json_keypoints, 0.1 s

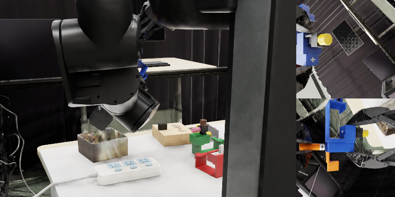R 454 -6 337, 69 43 -59, 6 78 63, 14. L 431 36 257, 96 -23 15, 9 78 62, 60. Camera -599 405 400, 89 -40 -21, -41 -91 0
{"right": {"points": [372.0, -57.1, 407.8, 453.3, -19.0, 326.5, 455.2, 7.1, 347.6]}, "left": {"points": [315.7, 63.5, 239.2, 434.7, 66.7, 282.0, 427.4, 4.5, 232.2]}}

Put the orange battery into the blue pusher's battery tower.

{"right": {"points": [372.5, -54.9, 405.6, 454.3, -11.9, 328.5, 455.5, 3.7, 341.1]}, "left": {"points": [315.8, 63.8, 238.9, 432.9, 50.8, 268.9, 429.3, 20.7, 244.8]}}
